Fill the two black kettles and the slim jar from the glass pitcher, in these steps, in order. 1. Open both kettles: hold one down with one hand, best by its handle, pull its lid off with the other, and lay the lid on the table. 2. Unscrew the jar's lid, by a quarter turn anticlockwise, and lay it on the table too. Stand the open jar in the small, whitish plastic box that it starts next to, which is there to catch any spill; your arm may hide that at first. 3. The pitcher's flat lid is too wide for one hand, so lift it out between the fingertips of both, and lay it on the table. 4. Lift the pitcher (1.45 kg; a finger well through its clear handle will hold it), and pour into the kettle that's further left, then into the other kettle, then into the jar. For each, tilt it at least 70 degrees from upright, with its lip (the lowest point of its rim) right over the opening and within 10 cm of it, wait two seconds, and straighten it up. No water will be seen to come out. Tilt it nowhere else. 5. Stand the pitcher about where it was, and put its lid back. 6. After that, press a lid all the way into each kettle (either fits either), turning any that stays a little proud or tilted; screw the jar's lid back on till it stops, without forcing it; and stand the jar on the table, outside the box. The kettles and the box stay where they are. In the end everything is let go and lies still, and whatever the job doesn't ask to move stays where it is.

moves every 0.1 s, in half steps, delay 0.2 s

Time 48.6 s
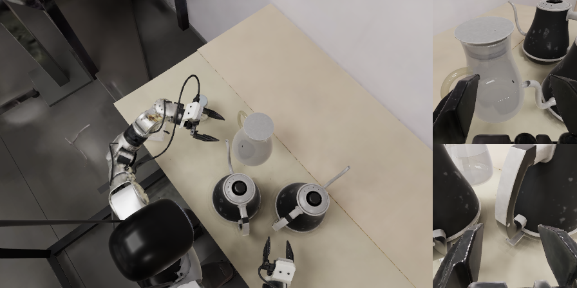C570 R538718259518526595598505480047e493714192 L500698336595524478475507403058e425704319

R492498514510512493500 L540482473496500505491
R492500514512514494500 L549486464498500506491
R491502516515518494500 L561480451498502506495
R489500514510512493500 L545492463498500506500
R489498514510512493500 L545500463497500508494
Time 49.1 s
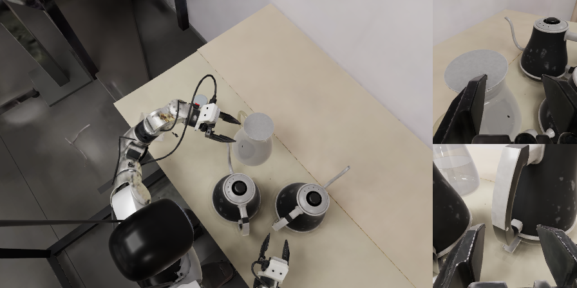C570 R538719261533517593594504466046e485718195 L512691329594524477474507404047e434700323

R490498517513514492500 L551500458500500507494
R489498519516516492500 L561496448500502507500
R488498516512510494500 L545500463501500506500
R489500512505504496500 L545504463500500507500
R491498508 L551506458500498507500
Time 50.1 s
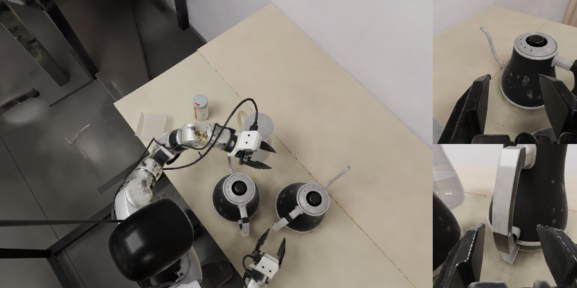C570 R538720263547506588588503452046e477722200 L534691310591532474471503404041e459699321

R498496503 L544510471504496508500
L546514472504494508500
L552518464503494510500
L558518456503496510500
L544514471504496508500
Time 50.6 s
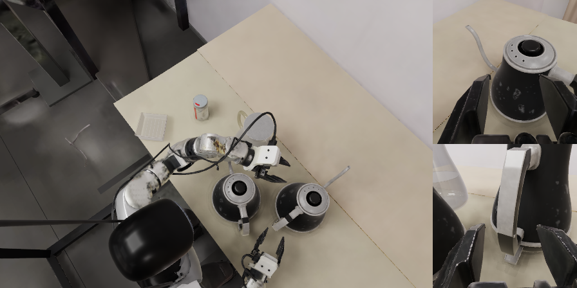C570 R537720264547506588588503453046e477722200 L545695300589538474472500404041e470698315

L538514479504494505500
L535510479504494505500
L532508477504496505500
L527504483505496504500
L522502487
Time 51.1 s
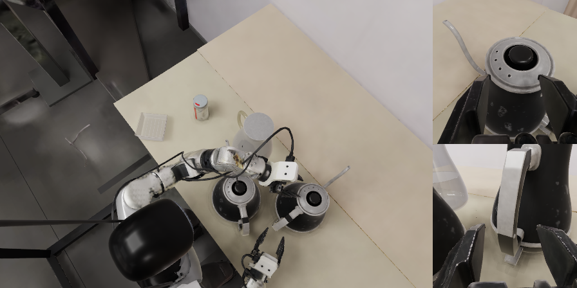C570 R537720264547505588588503453046e477722200 L553700292586544476474498403041e478697308

L521498485503498500500
L518496489503498500500
L517494487
L516494489504500501500
L516494489
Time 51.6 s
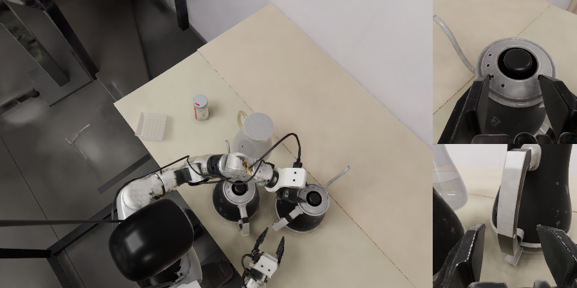C570 R537720264547505588588503453046e477722200 L557703289585547477476496403041e481696305

L512494491
L509490492
L506486492
L503486492
L503484492
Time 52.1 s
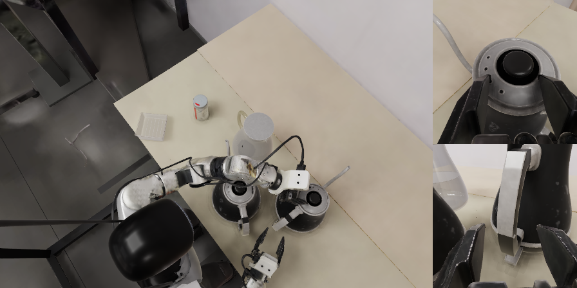C570 R537720264547505588588503453046e477722200 L559705289585549478477496403041e482695304

L503484492
L504488495
L501494498
hold
hold
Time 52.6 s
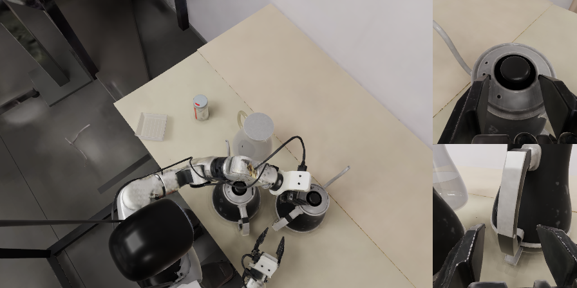C570 R537720264547505588588503453046e477722200 L559703288585548479477498403041e482694303

hold
R505502514 L515496494
R511502526 L528496489
R509506522 L525500496
R511514518 L515510504
R511512518 L508512503
R512510521 L507510500
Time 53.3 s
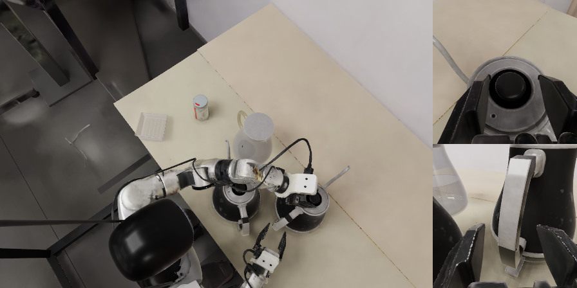C570 R538719267546504589589503454046e480723202 L563702286585547478476498403041e484691301

R505510514 L504506501
R506508512 L502506501
R506508512 L499506502
R508506516 L497510500
R508508516 L497512500
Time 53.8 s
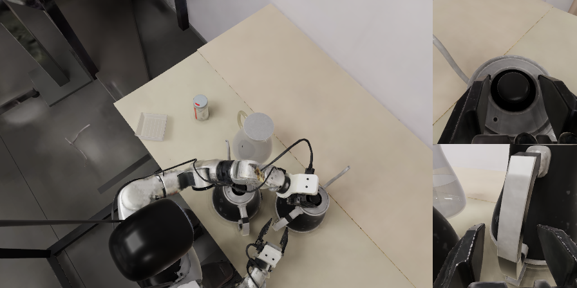C570 R540720271546505588588503453046e482724204 L564703286585548479476498403041e484691301

R506508515 L498512503
R504508508 L498508503
R502506504 L498506503
R500504503 L499504504
R500504503 L499504504
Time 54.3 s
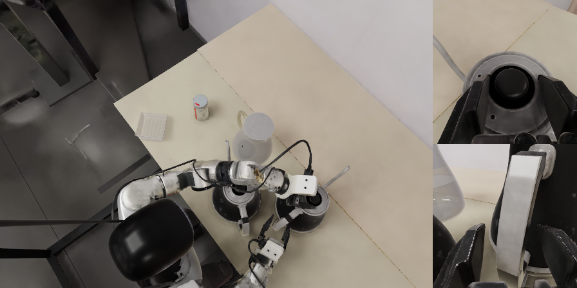C570 R542720273547505588588503453046e484725206 L564704286585547478476498403041e484693301

R500504503499500502460 L499506504500498503460
R500504503499500502460 L499506504500498503460
R499502502500500500469 L498506499499500502472
R500502500500500500478 L498504499499500502472
R500502500500500500478 L498504499499500502472
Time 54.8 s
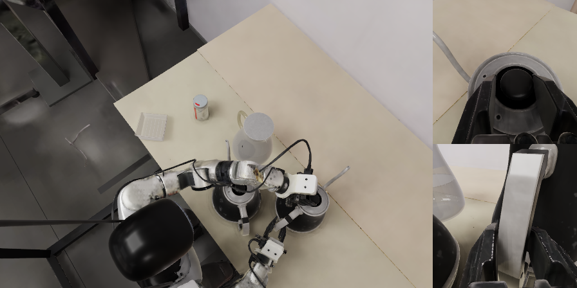C570 R542721273546506588588503453023e484725206 L564704287586547479477499403029e484693301

R500502500500500500478 L498504499
L498504499
L498504499
hold
hold
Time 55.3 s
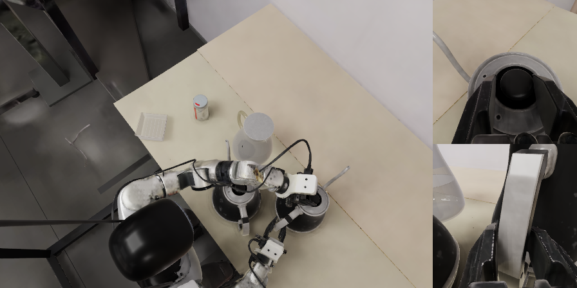C570 R542721273547505588588503453023e484725206 L564704287586547479477499403029e484692301

R498504499495500506490 L500488500
R497506498492500511490 L503476502
R495508496490500513490 L503464502
R496508495492500511490 L504450501
R498506496494500508490 L506440499498502493490
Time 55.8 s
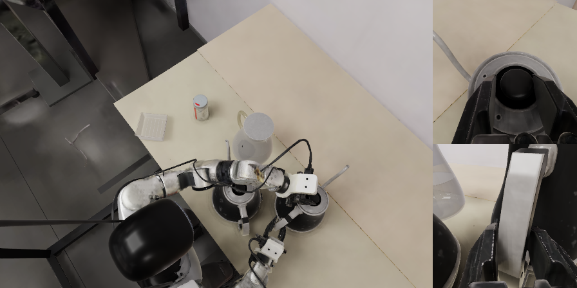C570 R542721273546508588588504453023e485725206 L563704287584550480478499402029e484691300

R501506496496502505490 L510434497498502489490
R503506492 L512428494497504483490
R503506492 L512432494497504480490
R502508494 L514430495497504480490
R502508494 L514428495499502482490
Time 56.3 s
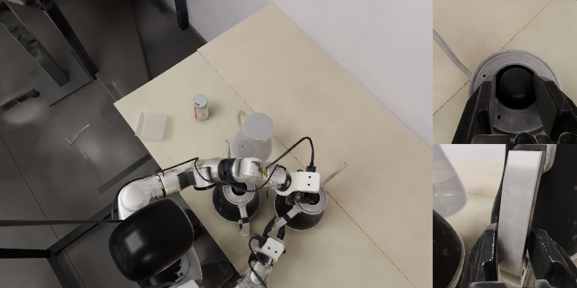C570 R541721274545511588588505454022e486724206 L562703288581556481479497402029e486687300

R501508496 L514426495500502480490
R503500500 L508438499500500483490
R505498504501498498490 L500466503500500493490
R505498504 L503468502500500493490
R503498502 L503472502500500493490
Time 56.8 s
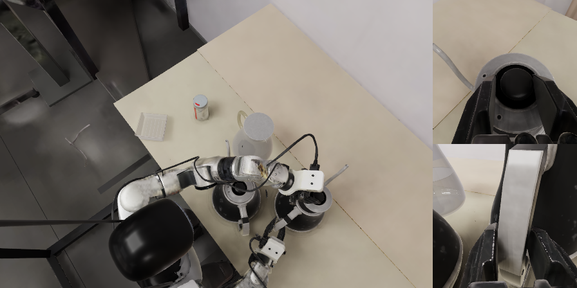C570 R541721273546513588588506453022e485724206 L563695287584551479477498403029e486684300

L505478504499500494490
L503480502499500494490
L503480502499500494490
L503480502500500493490
L504482501500500493490
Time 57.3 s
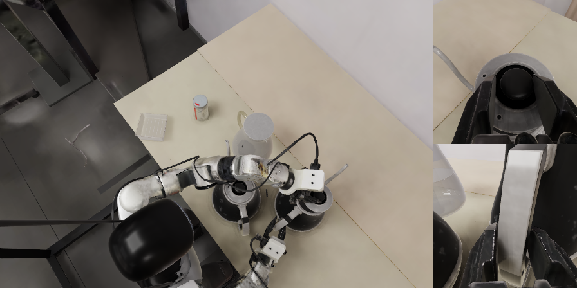C570 R542721273546512588588506453022e486724206 L563694287584551479477498403029e486683300

L504486501
L502492501
hold
hold
hold
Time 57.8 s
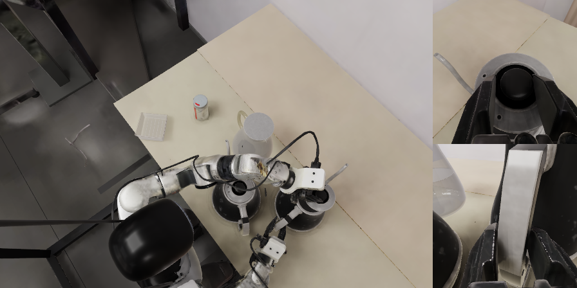C570 R542721273546512588588506454022e486724206 L564691287585548479476499403029e486682301

R500498500501500498524 L477496521500502497490
R499498502501500498524 L456492539501502496490
R499498502501500498519 L440490548500506493490
R498496503 L454490526501506496490
R499496502 L454490526499508494490
L449490535499506494490
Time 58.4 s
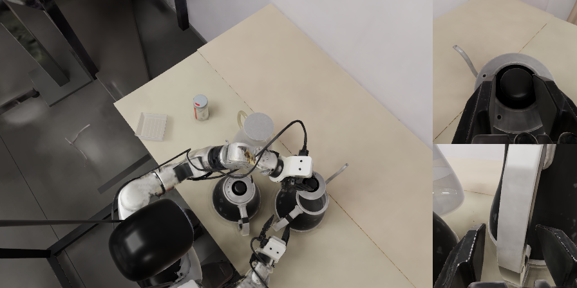C570 R542722273546512588588506453045e486724206 L557690295587545479477500403029e482686307

L439492549499506494490
L455492527498506496490
R491496486 L455492527498506496490
R483494470 L449492535496506495490
R478488459 L438494551496504495490e432504544
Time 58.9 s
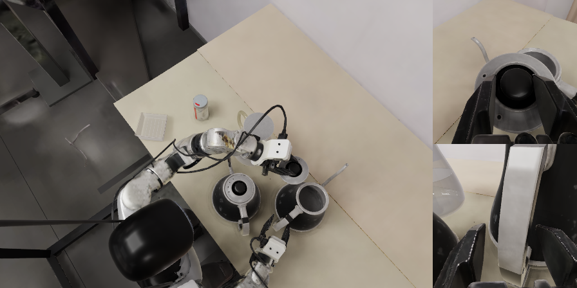C570 R542722273546512588588506453045e485724205 L546687303588541476473502404029e473689316

R483484473 L455494531496504495490e447500531
R485484474503494500500 L455492527496504495490
R483486473501492498500 L452496532495506496490
R478488466501490498500 L440494550496502495490
R483488475503492500500 L457492535495502494490
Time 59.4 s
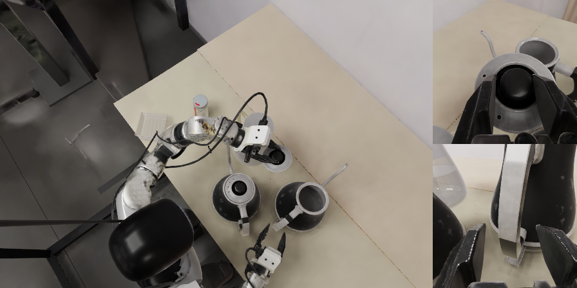C570 R538721266546513588588506453045e481722201 L535686312589539474471502404029e461690323

R484488481501486498500 L456492532495502494490
R482490484501478498500 L449494539494502495490
R480494480498474499500 L437496555494498495490
R487500483499482502500 L454494538494500495490
R488500486499482502500 L454496538495498494490
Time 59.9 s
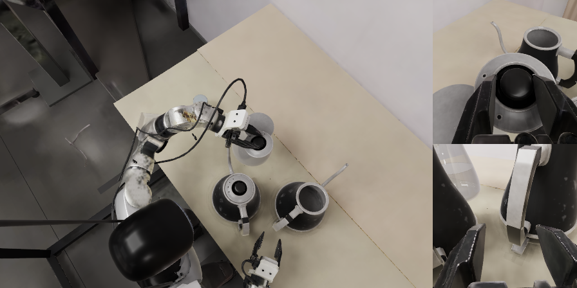C570 R534719261535513593593504464045e479719196 L523685322589536473471501404029e448690326

R486500485500480500500 L447500545494496495490
R483500483498476499500 L436506557494494498490
R489500484499484502500 L453498543495496496490
R487500488499482502500 L452506542495494496490
R484500488499480502500 L446518547496490499490
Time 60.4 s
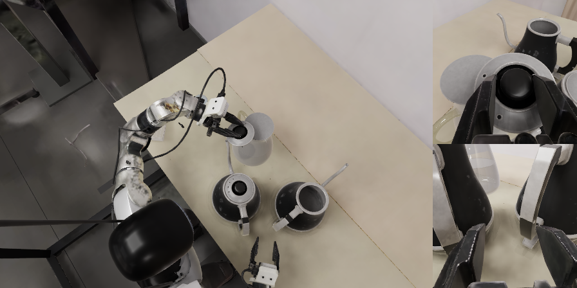C570 R530719259519514597598503480045e481717193 L511686330590534472471498404029e436690326

R482500487498476499500 L434524556497486500490
R490498490500484500500 L453510543500490497490
R488500493500484500500 L456518539500490500490
R482500497499480502500 L453536537500488503490
R477500498497476500500 L443554543500484507490
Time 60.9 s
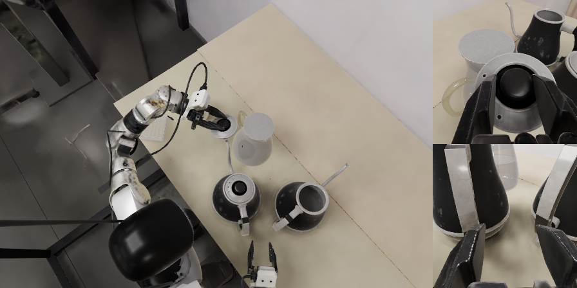C570 R526719257504515599600502496045e483715191 L501691337591533474475495403029e427692324

R484500498499482502500 L459532535500488503490
R479502505499482502500 L467538528502488504490
R472502511496480502500 L465556527502486507490
R463502517493476502500 L458574526502486511490
R470502513493482502500 L469548522504490508490
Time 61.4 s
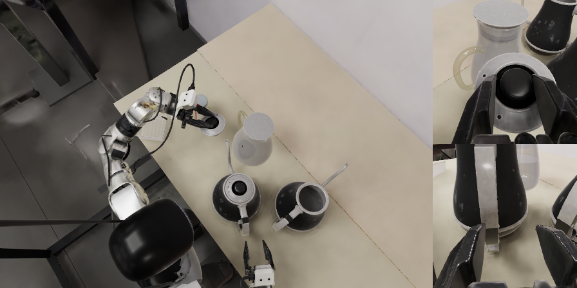C570 R521720258489516598599502511045e486715191 L492701343591536480482493402029e421695320

R486502505496490502500 L473552520506490509490
L471568519504488511490
L469584519505486514490
R502502497 L475562517504490511490
R504502498 L478566513505490514490
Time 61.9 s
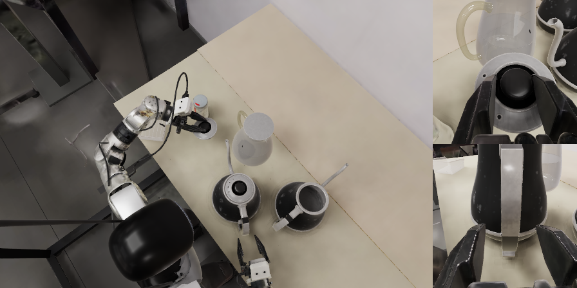C570 R516720261478518596598503521045e488714191 L486714345590542487488493401029e417701316

R504502498 L476578512505490514490
R504500498 L473588510504490515490
L474572511505492514490
L478560509503492512490
L480554507502494511490
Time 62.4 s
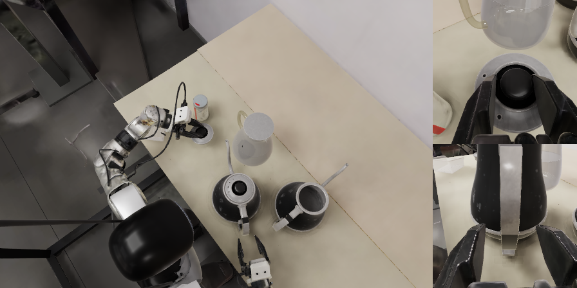C570 R517720260478519596598503521045e488714191 L483728347588547493494496400029e416706313

L481552506500494510490
L481546506501494508490
L483536503501496508490
L485530504501496508490
L485530504500498507490
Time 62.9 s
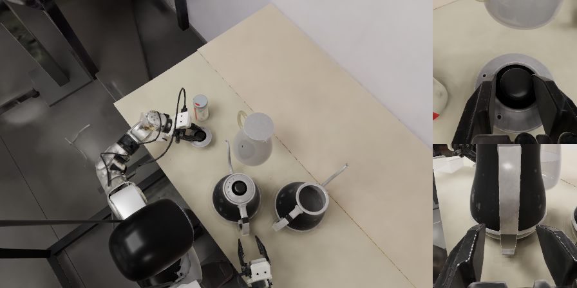C570 R517720260479519596598503521045e488714190 L482737347586551496496498400029e417708311

L486532502499496504490
L486530502
L486526502
L485522504498498506490
L486516502498498506490
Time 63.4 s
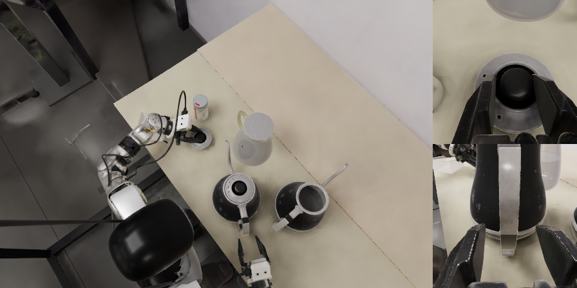C570 R517720260479519596598503521045e488714191 L482741348586551496497499400029e417710310

L486514499498498506490
L486514499498498506490
L486514499498498506490
L486514499498498506490
L488510499
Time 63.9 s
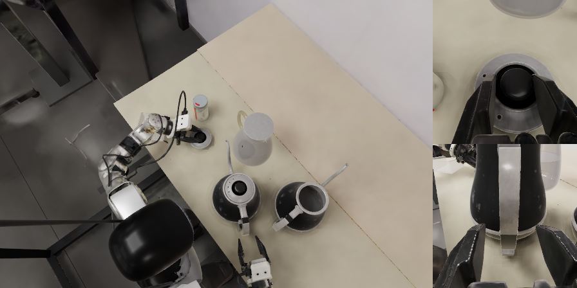C570 R517720260479519596598503521045e488714191 L482742348586551497497499400029e418710310

L493506500
L496502502
hold
hold
hold
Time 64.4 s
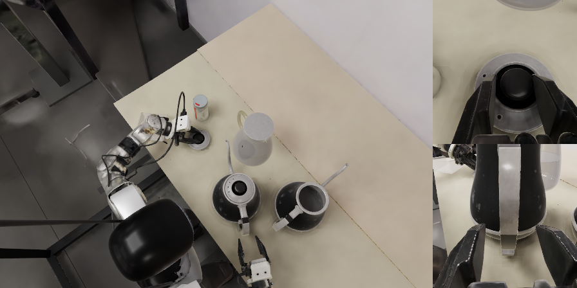C570 R517720260479519596598503521045e488714191 L480743348585553497498498400029e417710310

hold
L500500500500500500514
L500500500500500500510
L500500500500500500507
hold
L499480502
L497460500
L494438491500504500500
